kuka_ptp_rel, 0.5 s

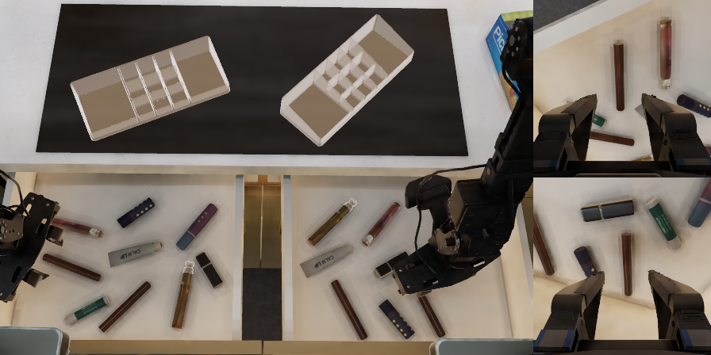R joints 7 56 50 0 -18 -17, 197 -271 -78, 2 0 -100, 39 -92 1, 46. L joints 10 55 49 9 -23 -66, 220 317 -77, 11 -3 -99, 92 -36 12, 46. Camera -13 -8 810, 39 -1 -92, 1 -100 2

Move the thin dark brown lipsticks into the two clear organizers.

R: PTP_REL {A1 -0.09, A2 1.49, A3 -1.11, A4 -0.42, A5 0.09, A6 0.21}
R: GRIP(45.7)
L: PTP_REL {A1 -0.03, A2 1.12, A3 -1.45, A4 0.83, A5 1.07, A6 -1.22}
L: GRIP(45.6)
